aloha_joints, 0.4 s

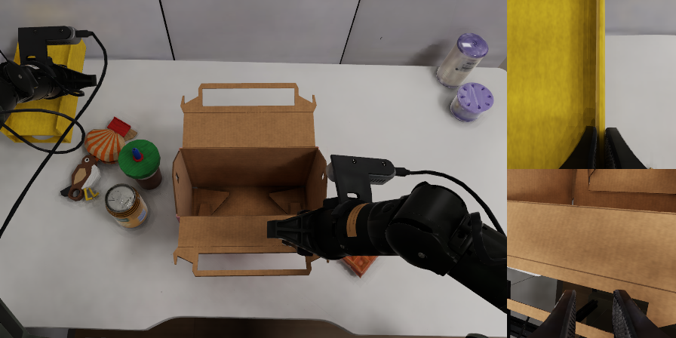R joints 49 71 -60 8 56 46, 175 -60 267, 19 46 -87, 9 -89 -45, 20. L joints 9 116 -80 -22 21 26, 522 366 139, 63 -1 -78, -1 -100 1, 5. Camera 10 5 863, 40 -1 -91, 0 -100 1
[0.150, 2.021, -1.403, -0.377, 0.364, 0.458, 0.05, 0.859, 1.232, -1.044, 0.136, 0.972, 0.807, 0.20]

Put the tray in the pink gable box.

[0.050, 1.838, -1.249, -0.274, 0.188, 0.214, 0.00, 0.786, 1.247, -1.070, 0.304, 1.007, 0.820, 0.28]
